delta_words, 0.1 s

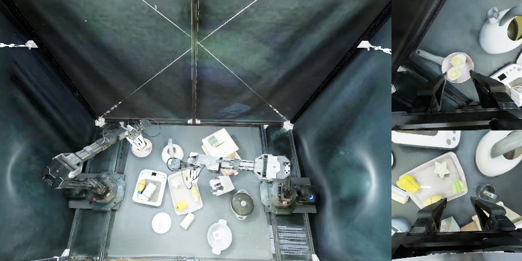R -15 1147 308, -22 98 2, 7 0 100, 60. L -298 1140 479, 17 97 16, 67 1 -75, 57. Camera 1237, 1 90 44, 100 -1 0

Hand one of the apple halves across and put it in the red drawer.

R near 1 tipaway 0 open 1 L down 4 tipnear 1 open 1
